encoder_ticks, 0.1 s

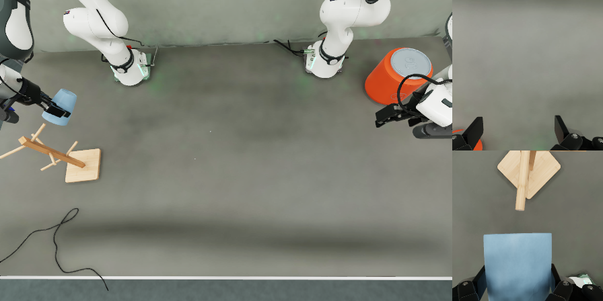R joints -6 -21 -7 -131 2 102 29, 398 -591 342, -11 10 -99, -64 -77 -1, 74. L joints -6 0 2 -94 -1 91 -3, 542 489 440, -5 -2 -100, 0 -100 2, 89. Camera 820 42 1047, -33 -4 -94, 1 100 -5
1979,1807,1971,559,2072,3212,2372,74,1982,2046,2074,982,2036,3078,2011,89

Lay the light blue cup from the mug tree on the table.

1978,1777,1978,549,2071,3192,2392,34,1982,2046,2074,982,2036,3078,2011,89
